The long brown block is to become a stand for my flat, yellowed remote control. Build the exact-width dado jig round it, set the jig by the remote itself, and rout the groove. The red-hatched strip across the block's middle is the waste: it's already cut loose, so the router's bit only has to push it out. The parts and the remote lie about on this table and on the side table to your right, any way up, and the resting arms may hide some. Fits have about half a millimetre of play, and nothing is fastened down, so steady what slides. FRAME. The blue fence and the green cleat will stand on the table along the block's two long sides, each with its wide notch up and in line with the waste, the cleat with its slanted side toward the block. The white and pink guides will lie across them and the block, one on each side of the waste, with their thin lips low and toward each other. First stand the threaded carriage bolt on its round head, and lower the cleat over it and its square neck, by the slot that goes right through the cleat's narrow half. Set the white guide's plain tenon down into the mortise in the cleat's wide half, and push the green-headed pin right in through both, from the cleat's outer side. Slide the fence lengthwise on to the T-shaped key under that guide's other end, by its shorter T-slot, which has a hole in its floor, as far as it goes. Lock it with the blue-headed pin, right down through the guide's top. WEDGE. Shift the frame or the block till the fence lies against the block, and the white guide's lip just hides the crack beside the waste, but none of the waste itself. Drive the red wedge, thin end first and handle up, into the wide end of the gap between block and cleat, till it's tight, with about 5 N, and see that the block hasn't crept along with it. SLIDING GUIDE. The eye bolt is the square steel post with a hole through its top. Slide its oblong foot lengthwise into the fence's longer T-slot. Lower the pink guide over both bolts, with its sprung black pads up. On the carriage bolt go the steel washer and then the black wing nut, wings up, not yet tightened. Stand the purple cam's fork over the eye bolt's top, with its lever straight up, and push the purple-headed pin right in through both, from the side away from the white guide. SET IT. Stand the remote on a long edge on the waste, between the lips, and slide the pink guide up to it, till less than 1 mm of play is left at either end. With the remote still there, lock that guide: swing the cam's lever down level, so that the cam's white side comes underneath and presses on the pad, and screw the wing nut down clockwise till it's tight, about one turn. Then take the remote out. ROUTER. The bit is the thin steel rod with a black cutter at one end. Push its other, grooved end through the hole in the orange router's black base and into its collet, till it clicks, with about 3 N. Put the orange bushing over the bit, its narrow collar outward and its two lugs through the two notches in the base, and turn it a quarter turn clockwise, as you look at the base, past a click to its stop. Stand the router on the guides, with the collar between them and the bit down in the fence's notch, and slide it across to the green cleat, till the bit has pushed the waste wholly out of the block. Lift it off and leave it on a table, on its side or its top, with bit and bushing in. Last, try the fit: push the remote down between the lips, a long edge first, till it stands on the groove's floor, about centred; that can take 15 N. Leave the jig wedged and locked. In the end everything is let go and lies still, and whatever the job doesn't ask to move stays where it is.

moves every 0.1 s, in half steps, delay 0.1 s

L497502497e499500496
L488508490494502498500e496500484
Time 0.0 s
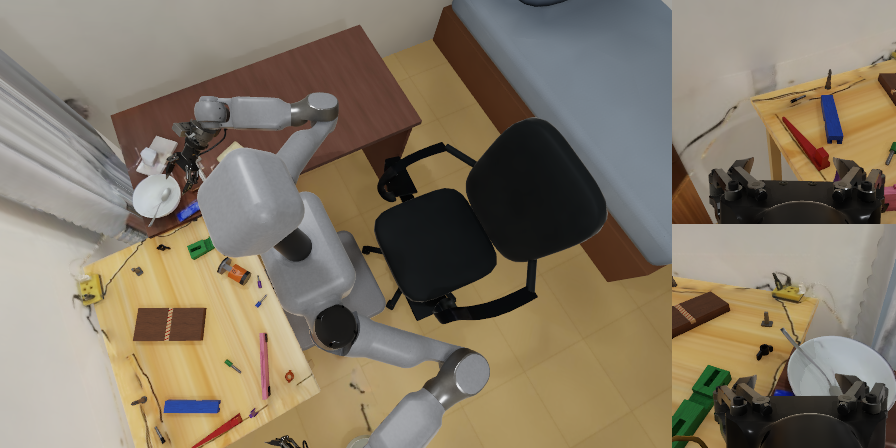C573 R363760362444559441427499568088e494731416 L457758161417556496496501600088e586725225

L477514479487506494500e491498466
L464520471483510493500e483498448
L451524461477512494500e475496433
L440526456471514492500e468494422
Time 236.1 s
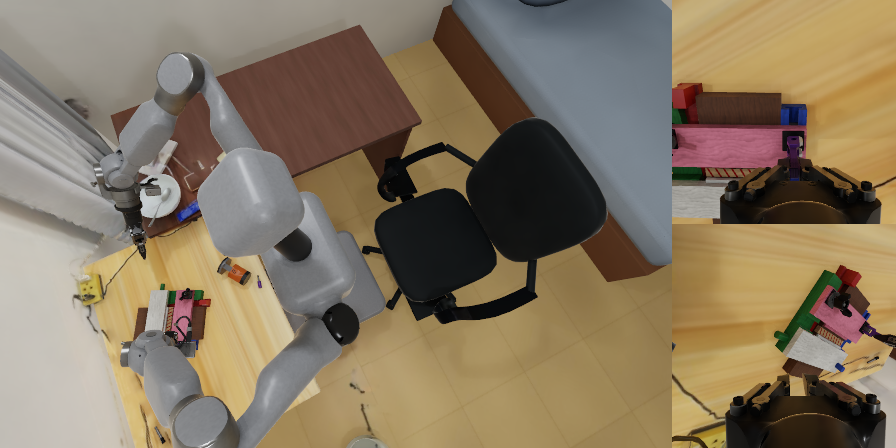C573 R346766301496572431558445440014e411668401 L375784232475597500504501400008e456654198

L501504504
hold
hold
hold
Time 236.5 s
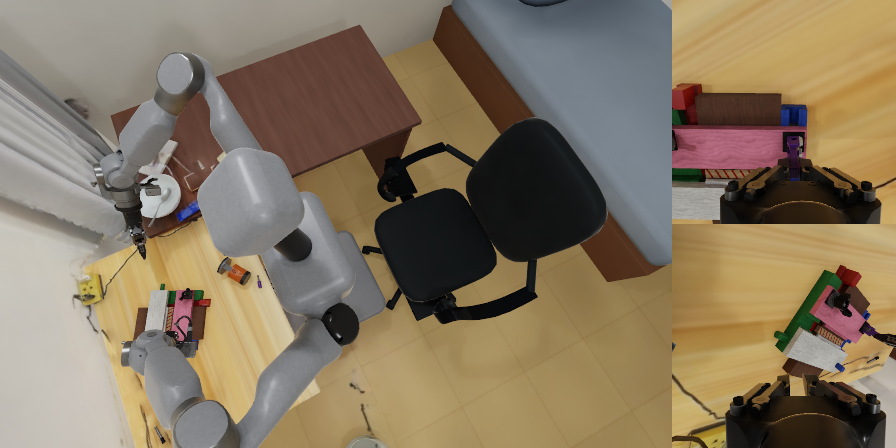C573 R346766301496572431558445440014e411668401 L375785232475597500504501400008e456655197

hold
L501500498
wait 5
L501500498500502500514
L501502498500502500505
L502502501
hold
hold
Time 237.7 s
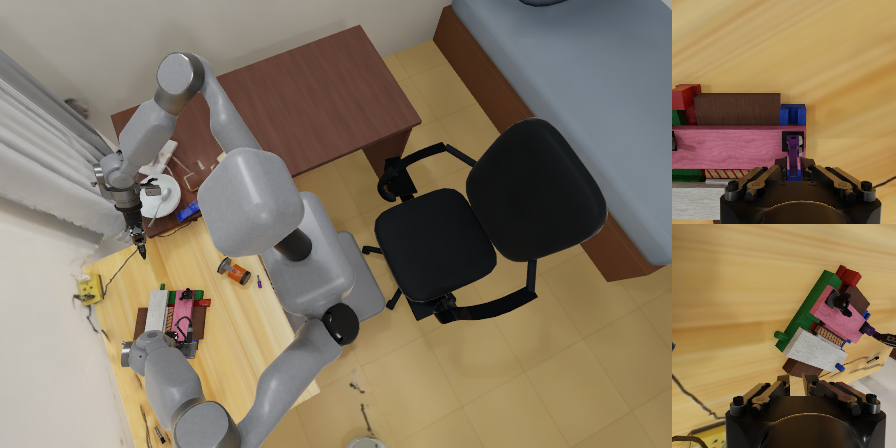C573 R346766301496572431558445440014e411668401 L375785232475597500503501400013e456656196

hold
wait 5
L502488499500500500513
L506476500500500500513
L506462500500500500509
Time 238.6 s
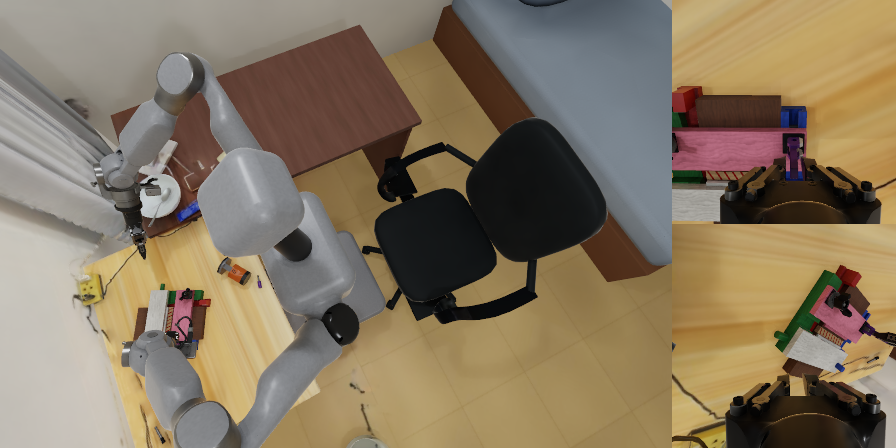C573 R346766301496572431558445440014e411668401 L376784232475597500503501400019e457655197

L508456502
L506452502
L508452502
L523450513499514502500
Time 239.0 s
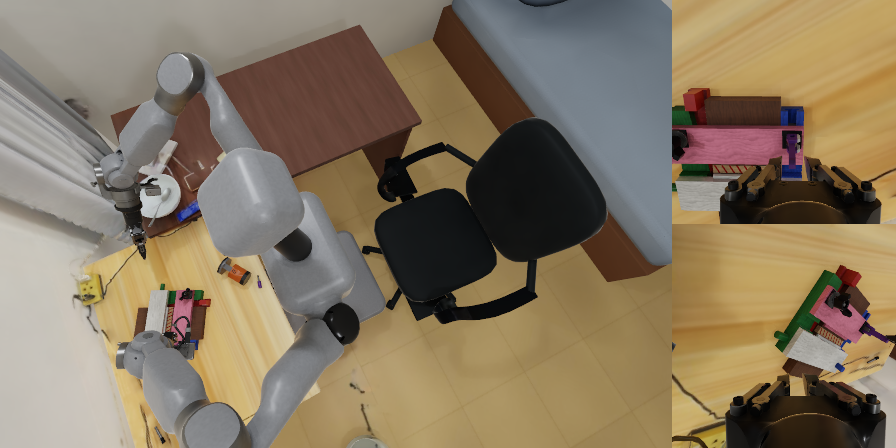C573 R346766301496572431558445440014e411668401 L378776232476597500503501400025e462651197

L539448525498528499500
L563466551499542498500
L576482569499550498500e539474509
L590502579497552495500e528470520
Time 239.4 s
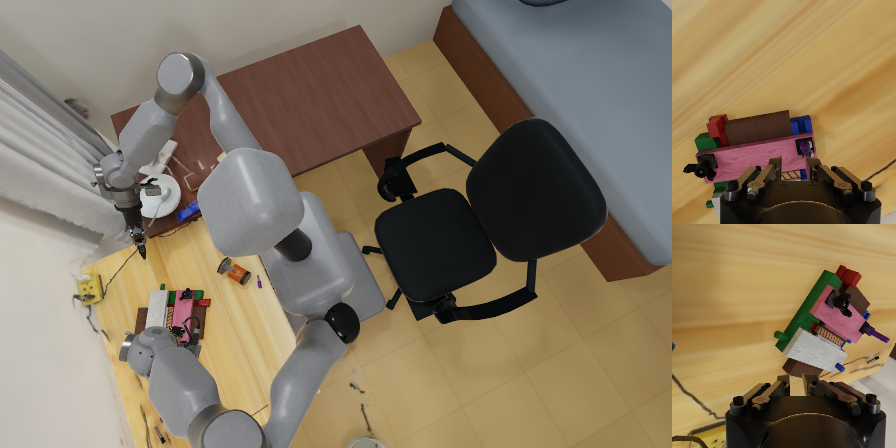C573 R346766301496572431558445440014e411668401 L388769239477597505480500402025e470647195

L590512571495550496500
L591520575497550495500
L588522579497550495500e499474535
L588528579497550495500e490464557
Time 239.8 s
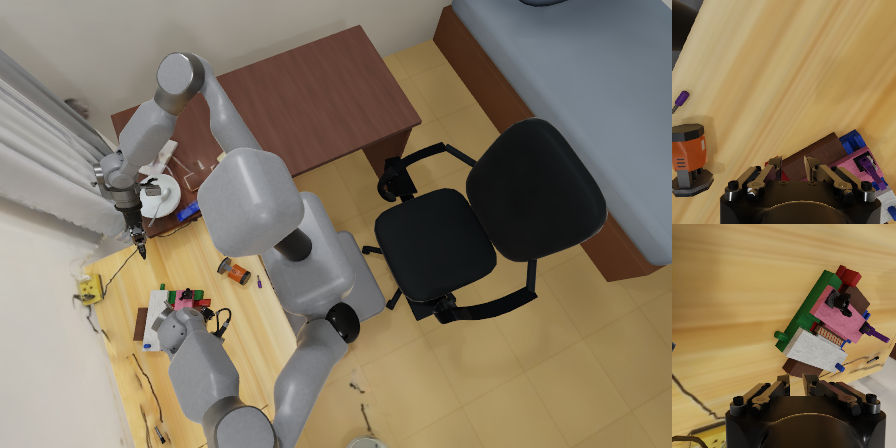C573 R346766301496572431558445440014e411668401 L408772257484598511443500418025e472644198

L589530568495550496500
L586534570495548495500
L587538576497550495500e458488555
L581548574497550495500e442494565
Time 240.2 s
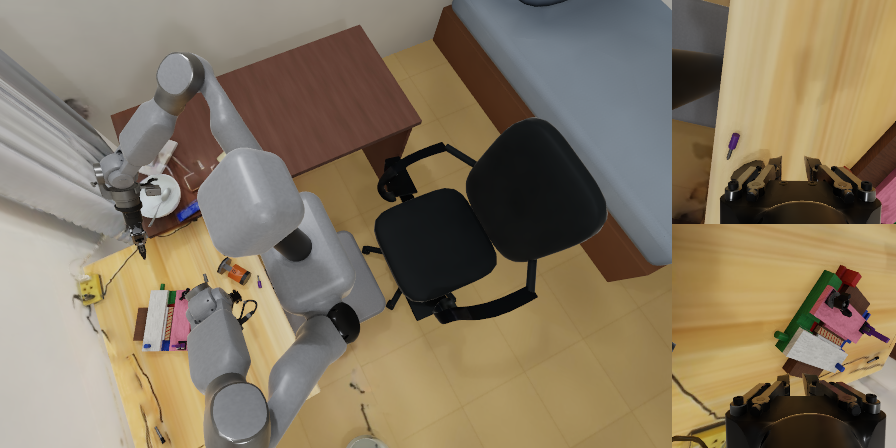C573 R346766301496572431558445440014e411668401 L422778269489599512420499440025e467641206

L577556565495550495500
L554558550497538495500
L534556534497528497500
L514532516499514498500
